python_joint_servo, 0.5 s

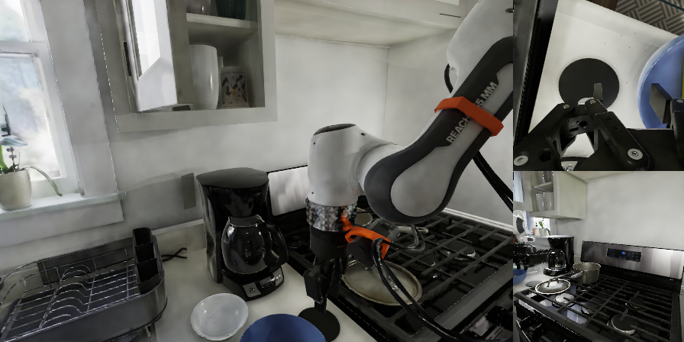R joints 23 6 20 -139 -6 146 32, 360 341 120, 2 1 -100, -27 96 0, 50. Camera 49 671 494, 84 -49 -22, -51 -86 -5
arm.servo_j([0.403, 0.104, 0.351, -2.424, -0.101, 2.543, 0.565])
arm.gripper.move(0.050)

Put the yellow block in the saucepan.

arm.servo_j([0.491, 0.275, 0.377, -2.218, -0.186, 2.461, 0.609])
